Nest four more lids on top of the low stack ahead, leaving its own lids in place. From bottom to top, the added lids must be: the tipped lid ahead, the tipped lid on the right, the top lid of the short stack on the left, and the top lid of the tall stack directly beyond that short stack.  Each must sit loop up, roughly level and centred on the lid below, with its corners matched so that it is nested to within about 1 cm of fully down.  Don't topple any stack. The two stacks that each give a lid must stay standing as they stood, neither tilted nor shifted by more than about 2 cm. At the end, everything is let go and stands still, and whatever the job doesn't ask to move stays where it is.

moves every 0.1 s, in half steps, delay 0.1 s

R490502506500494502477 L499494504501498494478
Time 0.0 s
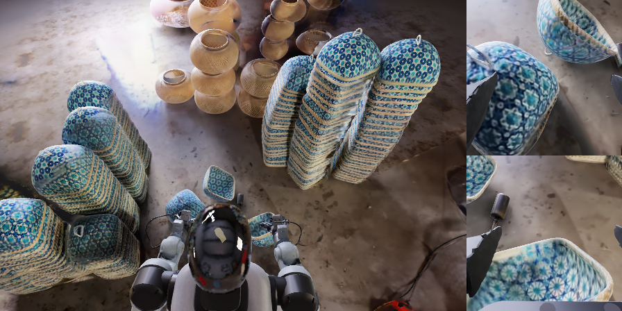C556 R552837380492559580600501509092e577780231 L444838386514559580598500482093e418783237

R481502510497490503478 L499488510505494487478
R454508525497474505483 L494470523514486470483
R431512536494462509494 L493460529517480457494e503500497
R418516547493452504500 L486450538522474446500e504502501
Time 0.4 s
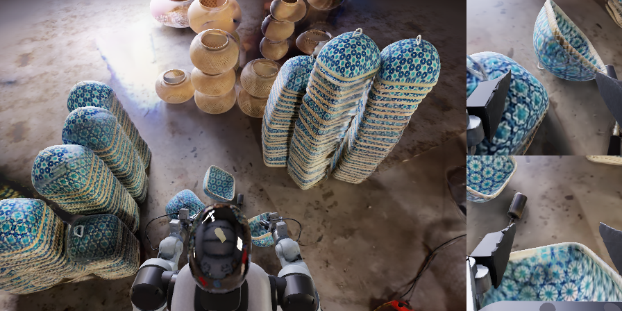C556 R544838383479560577597506522071e583781238 L445832390518550585598485488072e422784236

R405518556493444502500e586502642 L489444545526474439500
R400520559494438492500e579494669 L489442545523474436500
R404522560494436482500 L482438545520472437500e535516515
R398520559498438475500 L479430526508482446500e492504508
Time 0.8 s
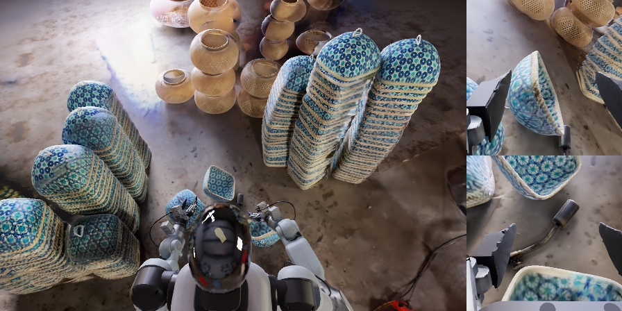C556 R523841393451564559580507560071e596781266 L443820399518525595582443500071e427785237

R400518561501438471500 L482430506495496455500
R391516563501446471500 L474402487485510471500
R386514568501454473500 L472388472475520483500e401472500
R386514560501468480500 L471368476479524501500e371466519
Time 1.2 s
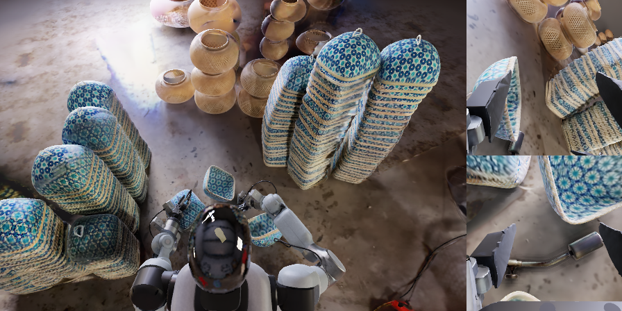C556 R501845404444575536549494587071e593779300 L440807398525528592561421507071e422784238

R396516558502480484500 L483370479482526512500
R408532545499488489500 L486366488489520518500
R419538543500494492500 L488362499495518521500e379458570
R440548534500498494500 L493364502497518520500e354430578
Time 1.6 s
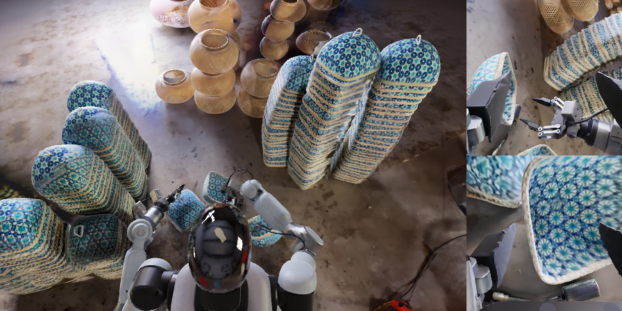C556 R480848415447580529535489593071e577777322 L436782394537543582568427508071e400779247

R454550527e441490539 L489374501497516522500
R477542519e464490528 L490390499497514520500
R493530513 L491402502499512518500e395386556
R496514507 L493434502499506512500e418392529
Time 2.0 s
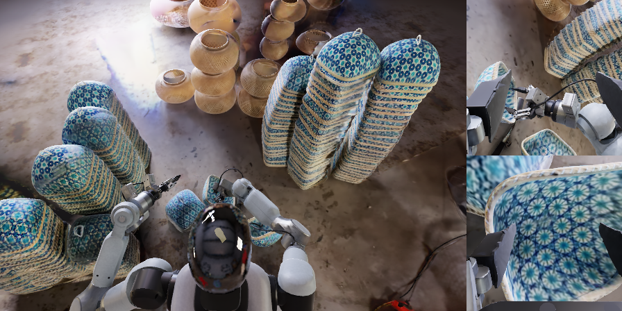C556 R471857419448581529534489593071e566776328 L434758394540551576577436502071e376764262

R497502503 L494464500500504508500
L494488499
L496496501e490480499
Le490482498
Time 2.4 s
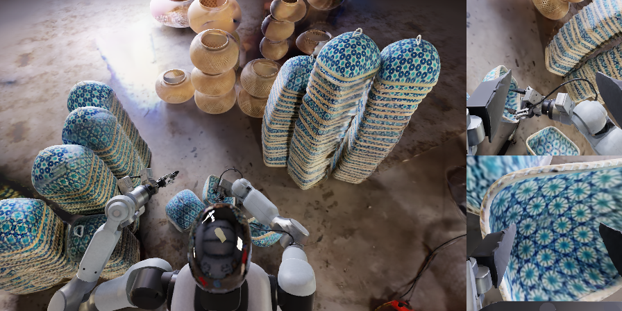C556 R471858419448581528534489593071e565776328 L434751394540553575580440500071e366751266

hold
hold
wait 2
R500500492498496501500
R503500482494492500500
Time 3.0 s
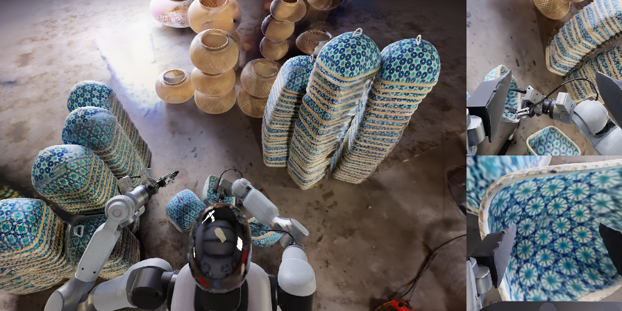C556 R471858419448581528534489593071e565776329 L434751394540553575580440500071e365749265

R508504467487488501500
R513504458485486502500
R510514451483484504491
R506522446481482503491
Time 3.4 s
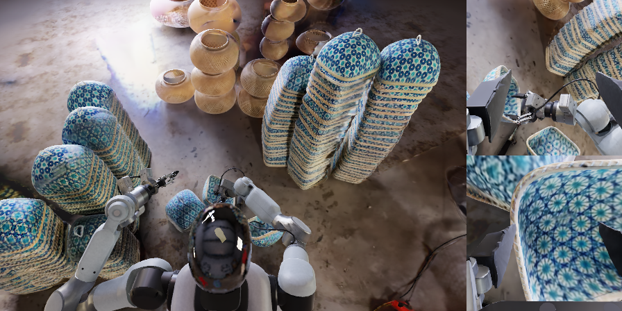C556 R471858412444582516525498597070e567774330 L434751394540553575580440500071e365749265

R496532458483486502465e489484520
R487536470487490501469e476488521
R487534484494494499478
R487532495498498500493
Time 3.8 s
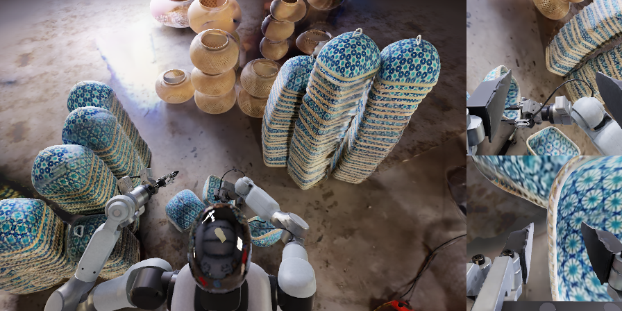C556 R469863404442581502516508598038e565772333 L434751394540553575580440500071e365749265

R490522499
R494516499
R499510498498500500465
R500506498498500500465
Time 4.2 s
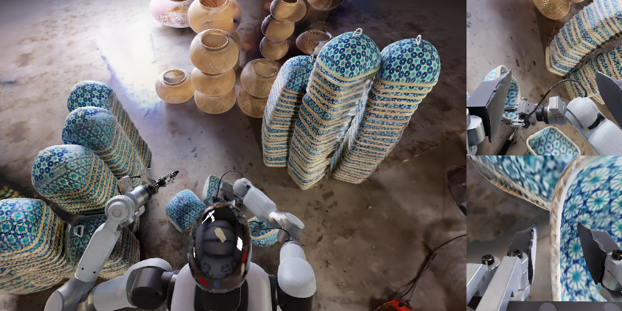C556 R467867404442581502515509598030e561772334 L434751394540553575580440500071e365749265

R500502498500500500475
R500500498500500500493
hold
hold
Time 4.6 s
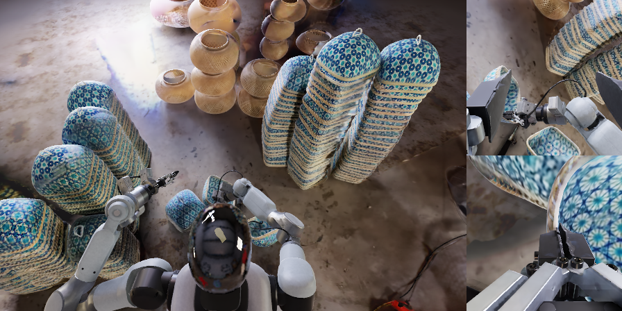C556 R467867404442581502515509598002e561772334 L434751394540553575580440500071e365749265

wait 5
R500492500 L501504502
R500482500 L505506505498498500500
R500454500500500506499 L512514511e477454509
R498428500501502513499 L517518515498496501500e472442513
R501400494501504527499 L518528517496496501500
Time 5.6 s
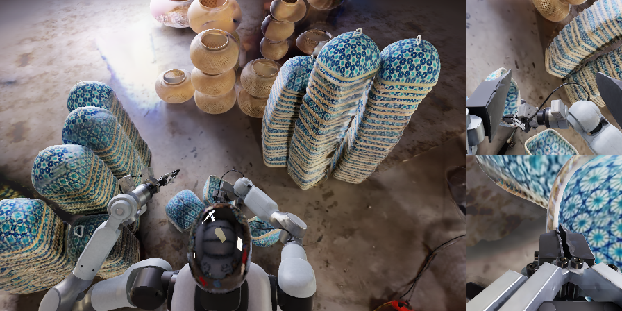C556 R468862403440580501516510598002e565772332 L435752396539553575580440502071e363744267

R500380485500504539499 L525528517496496501500
R507368479501506554499 L520524518
R508360475500508566499 L519522515498498501500
R515368473501510570499 L514518512
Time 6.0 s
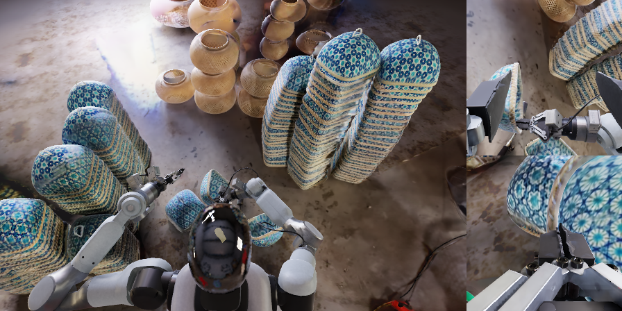C556 R469837399418557503515517597002e579775323 L438757400536555576580440505071e359735272

R514374477503512571499 L511512507498498500500
R512370476503512577499 L506506501
R515364475504514582499 L502504499
R519370476502514583499
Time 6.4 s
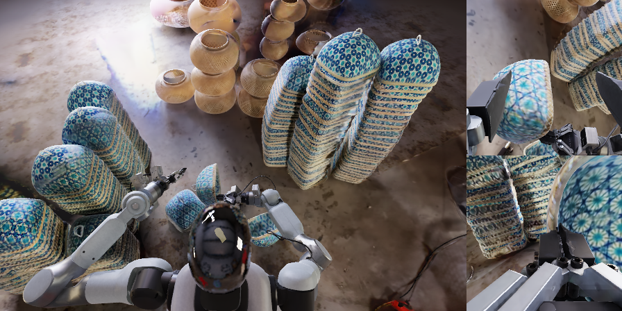C556 R472808393401505511512523597002e583782306 L440758402535555576580440507071e357729275

R517372473500512582499
R514392479501510570499
R513408483502508558499
R511436490500506539499e472512489
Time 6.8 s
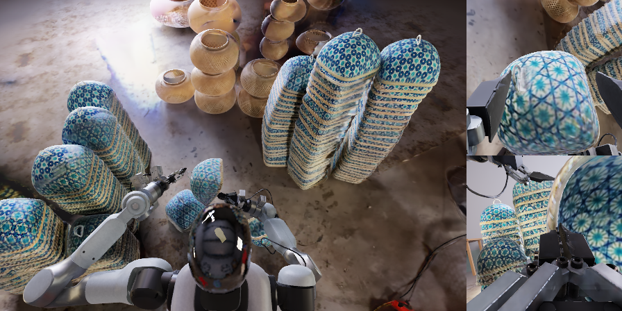C556 R476783387414453517504527596002e574790296 L440759401535555576580440507071e357730275

R507460496500504525499e494502499
R501484496499502510499
R498494501
R498496501
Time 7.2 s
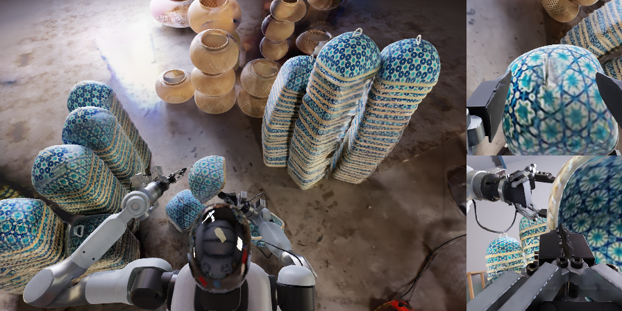C556 R477776386422440520502529596002e571792294 L440759401535555576580440507071e357730275

R498494501
R498494501
R500496502
R500496502
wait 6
L503504503500500500463
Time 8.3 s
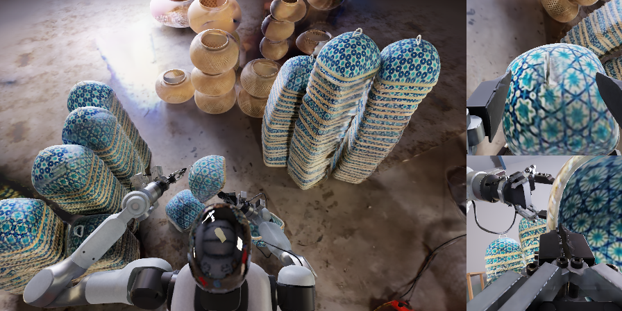C556 R477776386423440520502528596002e570792294 L440759401535555576580440507071e357729275

L506508508500500502463
L508516517500498502472
L509522521498496501490
L510532525
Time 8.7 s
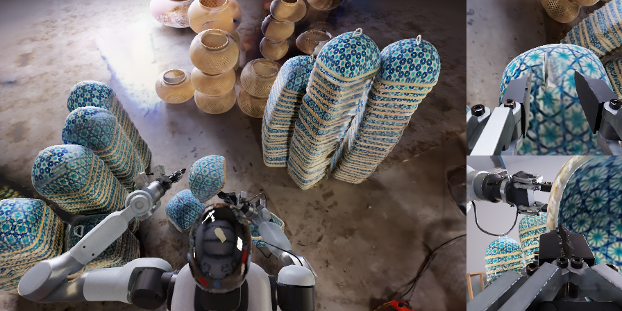C556 R477776386423440520502528596002e570792294 L442761403534556576580440508036e356718281

L509534531497498505500
L508546535496498509500
L519542540
L515532539
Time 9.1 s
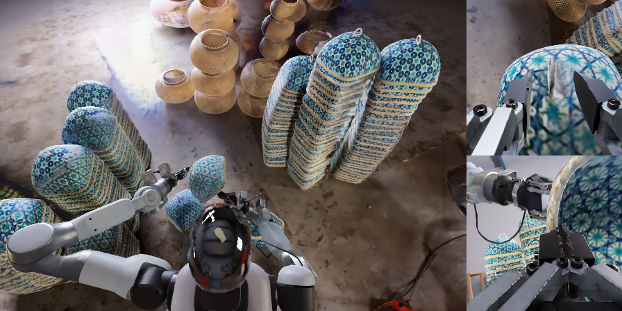C556 R477776386423440520502528596002e570792294 L445768410532558575581442510035e360686297

L510526535
L508516527500498500465e508510533
L504510516500498500465e500518516
L502502509500500500476
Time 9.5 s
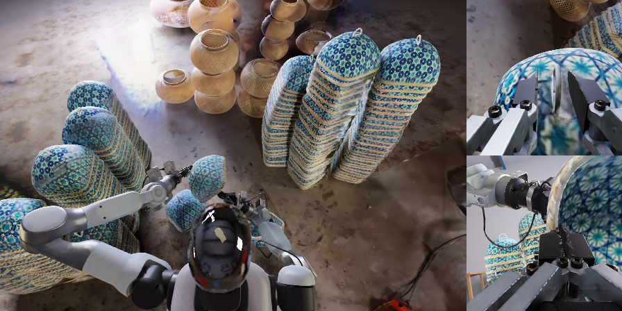C556 R477776386423440520503528596002e570792294 L448773415532558575581442511015e364684308

L501498504500500500495
L501496504502500500495
L501496504502500500495
L499496504
L500496502
L501496502
L500498502
L500498502
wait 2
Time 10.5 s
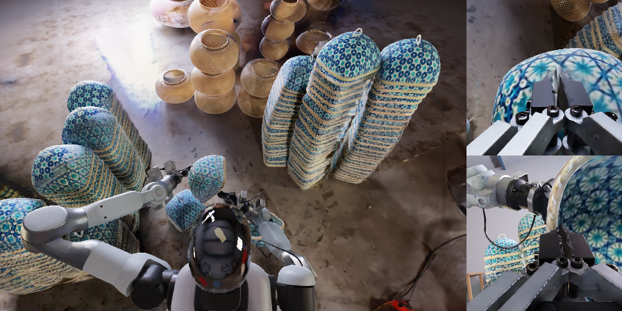C556 R477776387423440520503528596002e570792294 L448773416531558575581443511006e364684308

R500502498500500500540
R500502498500500500540 L500500500
R500502500500500500540
R501502502500500500524e519490513 L501502496
R506504501500500500511e525488515 L497498497e489518487
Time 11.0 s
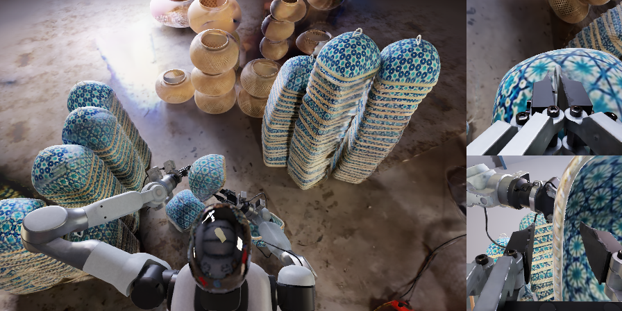C556 R477775386423439519502528596042e571792294 L447772416531558575581442511006e363685308

R508510500 L492494498e487524480
R526522494501500496500 L480492499500504502496
R540532490502498490500 L469492498503508505496
R559554486503494478521e566472509 L455512499509518515496
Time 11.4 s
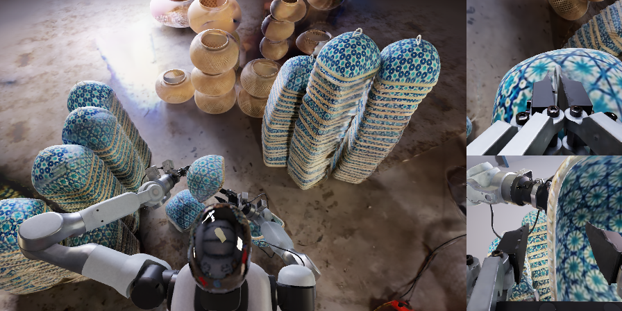C556 R480778385421441518502527596049e576789296 L445771416533558575582443508006e361689303

R568564478506488468521e581460514 L453534492513532522496
R582578471511482449516 L455570497517540529496
R589586465514478437505 L466590504524546537496
R593580466516476436500 L465606501526550544496
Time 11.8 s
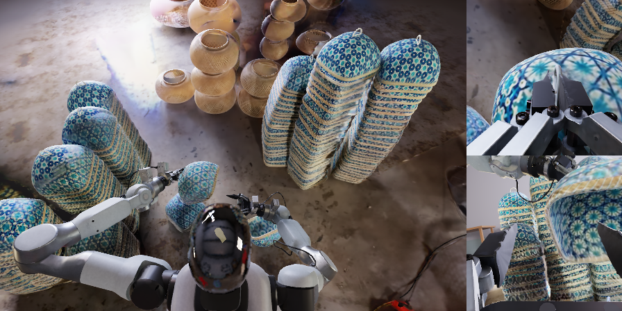C556 R494794378406466506498521598069e591781298 L438778416542555572589460478006e358694298

R585576466516476438500 L461606500529550547496
R583572465517476440500 L448602493527544546496
R586574464515476440500e569418522 L442598483525540546496e511510538
R591576467517478442500e561420520 L449578481520528536496e505516522
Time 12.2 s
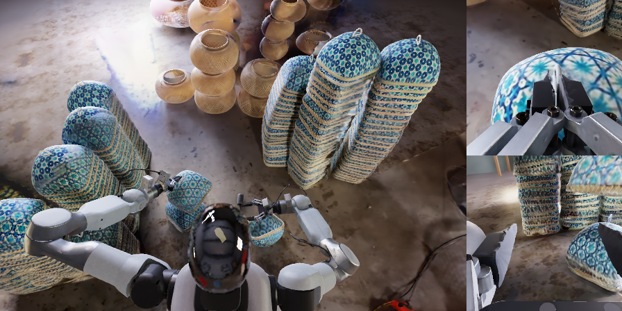C556 R511813370402513487489513599069e607767301 L431797416550554568581499441005e362692308

R597580467516478444500 L459558481512520524496
R596576471514478452500 L478536490507510512496
R590568478514480460500 L484528496503502505496
R592564480510480468500 L497514497
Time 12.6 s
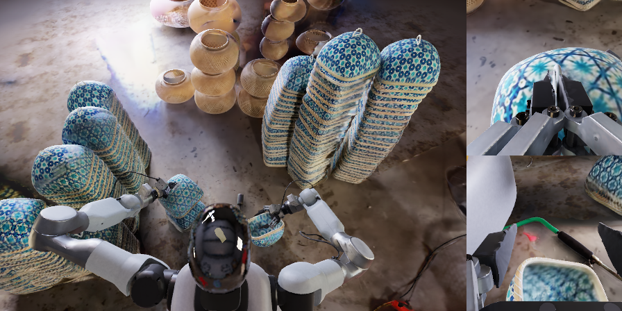C556 R531831364418551476477508597069e616755304 L425807413550556566572516432005e363694312

R594566479507480471500e511468521 L498504501
R569564480503484480500e504476526
R545560478500488485500
R510556478498492491500
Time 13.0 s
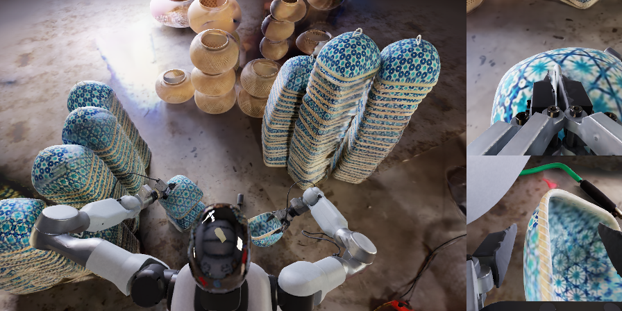C556 R547844359433567468465509593069e617751307 L425808413550556566571516432005e363694313

R485546480499496498500
R480532482e494498515
R486522484e498490514
R497508495
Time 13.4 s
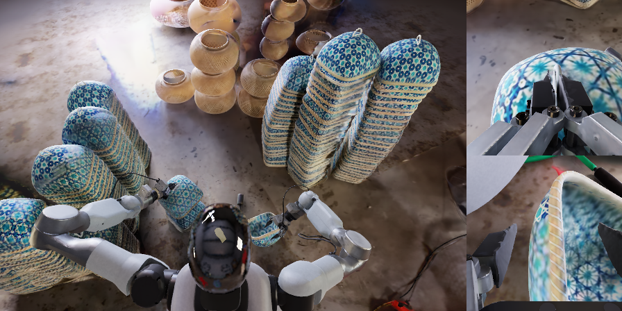C556 R545853356436568466463511592069e615753309 L425808413550556566571516432005e363694313

hold
hold
hold
hold
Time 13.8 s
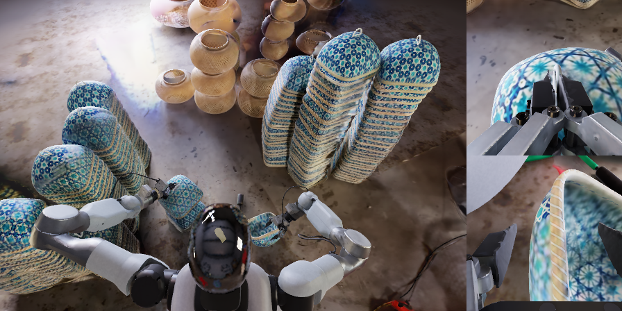C556 R545854355436568466462511592069e615752310 L425808413550556566571516432005e363694313

hold
hold
R493508496500500498484 L500510500
R484516492500500498484 L500520500500500502496
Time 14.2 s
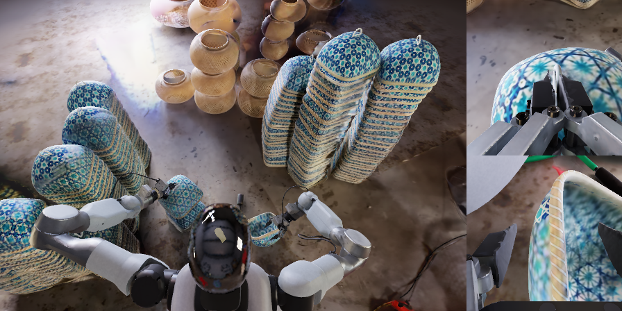C556 R545854356435569466463510592068e615752310 L425809413550556566571517432005e363695313

R468528479498500500488 L498540500
R456540472 L500552500497500503496
R465532475 L499578498
R480518482e496500507 L500592498499500504496
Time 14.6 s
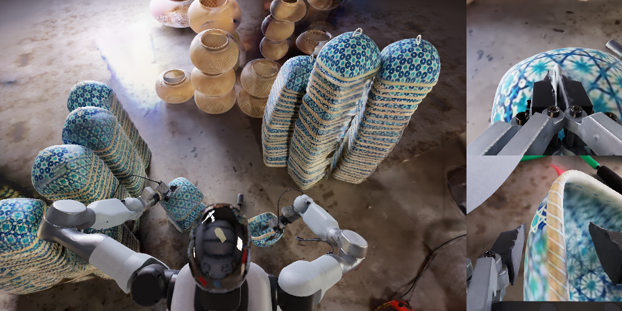C556 R539859353436569466463511592054e613754310 L425817413549557566571517432005e366698320

R494508492500500498460e502492507 L500596494
R497502497500498498460 L500586494e514566526
R498498500500498500460 L500574498e507564512
R499500498500500500473 L496566499
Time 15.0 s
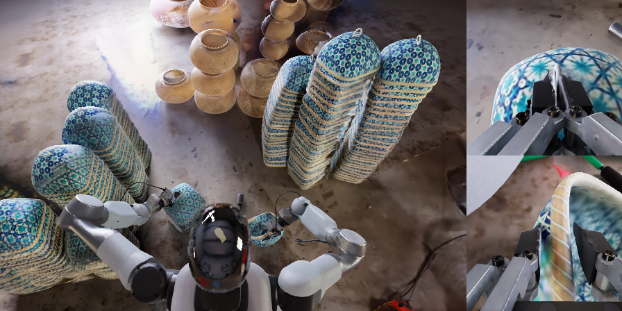C556 R538861352436569466463511592021e613754311 L426835412549558565571518432005e371709329

R500500500500500500485 L500550500
R499500498500500500494 L498536500
L496522499e500522498
L498514500e496516493
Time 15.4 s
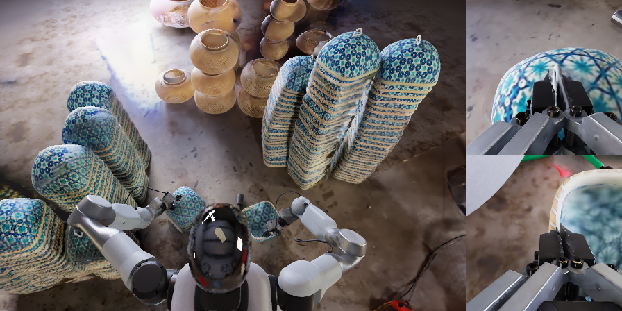C556 R538861352436569466463511592002e613754311 L426844412549558565571518432005e373716332

L498506500
Re500494506
Re500494506
hold
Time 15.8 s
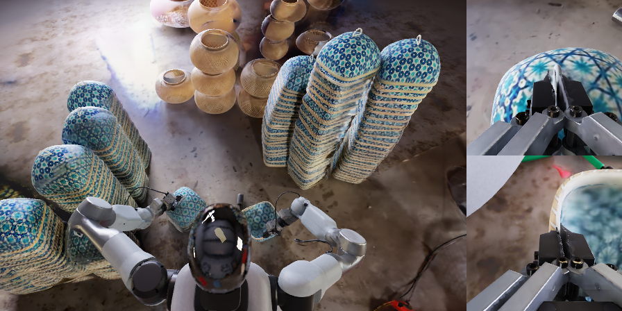C556 R537861351436569466463511592002e613754311 L427845412549558566571518432005e373718332

R499498504
hold
hold
hold
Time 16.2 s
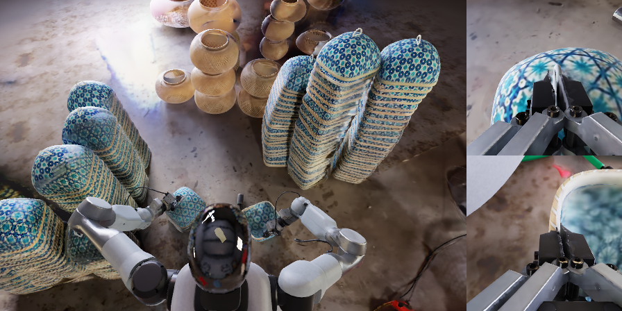C556 R538861352436569466463511592002e613754311 L426845412548558566571518432005e373718332

hold
hold
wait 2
R500492500 L500500500500500500540
R500484500 L500500500500500500540
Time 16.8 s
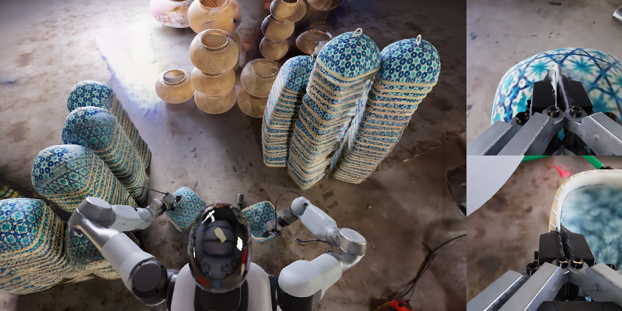C556 R537861352436569466463511592002e614753311 L426845412548558566571518432008e373718331

R497468503506498501499 L497494497500500500539
R495454505510496501499 L494488492500500500520
R481450518526492504499 L492474483499500498508
R468452527539486508499 L490462475
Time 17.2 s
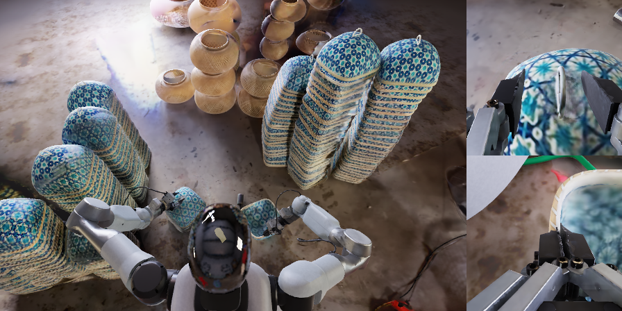C556 R537855353436571470462505592002e617750309 L425843411548558566571518432049e371716329

R455462532553480509499 L497438464491496485521
R446470542565478512499 L509418455484494473521e446466406
R438474540571476514499 L519404457477492459515e449474394
R441478539573476514499 L528392464474488448505
